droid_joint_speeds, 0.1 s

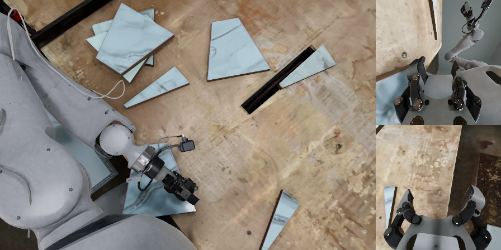R joints -79 -51 111 -126 -38 -5 79, 453 -343 164, 78 21 -59, 28 -96 2, 121. L joints 5 -3 53 -136 -27 -29 2, 176 87 80, 31 -93 -21, 2 -21 98, 59. Camera 180 129 753, 14 18 -97, 82 -57 2

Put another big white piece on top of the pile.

[0.00, 0.00, 0.00, 0.00, 0.00, 0.00, 0.00, 0.00, 0.58, 0.41, 1.03, 0.13, 2.10, -0.92, 2.28, 0.51]
